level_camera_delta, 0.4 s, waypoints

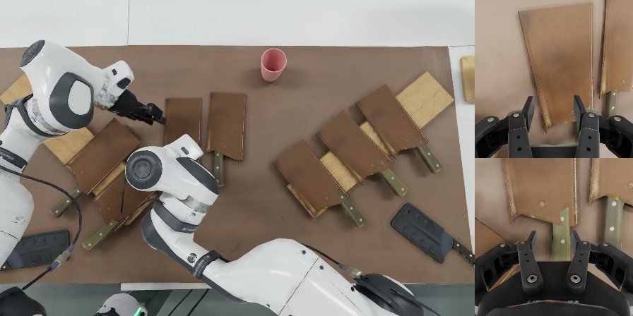R -169 792 71, -2 99 12, 100 3 -7, 53. L -251 778 208, 43 89 -16, 88 -45 -13, 50. Camera 860, 0 99 12, 100 0 0

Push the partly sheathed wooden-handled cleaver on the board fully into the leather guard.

R489478489504494502460 L444482449509512511513
